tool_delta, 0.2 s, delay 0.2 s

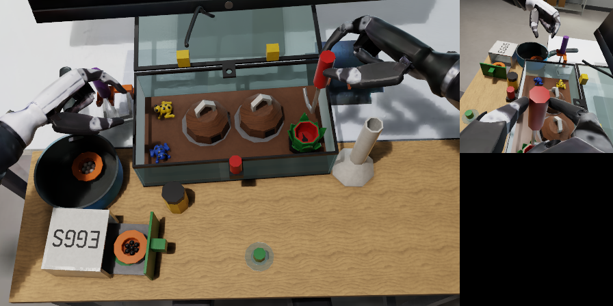R 111 583 389, -90 43 -9, -14 -8 99, 20, tips 15 98 169, 16 135 185, 0 93 117, -19 97 120, -36 103 117. L -195 672 381, 89 45 3, 6 -17 98, 40, tips -4 90 165, -3 147 176, 10 97 112, 24 100 112, 41 104 109. Camera 874, -3 91 40, 100 4 0

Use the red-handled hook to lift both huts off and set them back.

R464496450478498511480t500499500i500500500m500500500 L477468532516513515505t500501500i500499500
